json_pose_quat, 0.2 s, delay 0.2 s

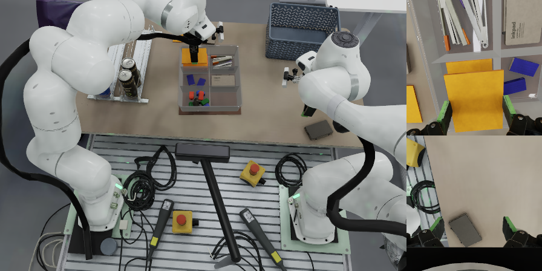R 292 -338 131, 0 0 -100, 99 -11 0, 84. L 532 75 73, 0 -1 -100, -100 -8 0, 75. Camera -281 -1 1082, 41 2 -91, 6 -100 1
{"right": {"position": [0.292, -0.338, 0.131], "rotation": [0.001, -0.746, -0.666, -0.001], "gripper": 0.084}, "left": {"position": [0.532, 0.075, 0.073], "rotation": [0.003, 0.734, -0.679, 0.003], "gripper": 0.075}}

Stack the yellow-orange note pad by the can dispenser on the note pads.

{"right": {"rotation": [0.001, -0.746, -0.666, 0.000], "gripper": 0.083}, "left": {"position": [0.540, 0.071, 0.065], "rotation": [0.002, 0.734, -0.679, 0.003], "gripper": 0.064}}
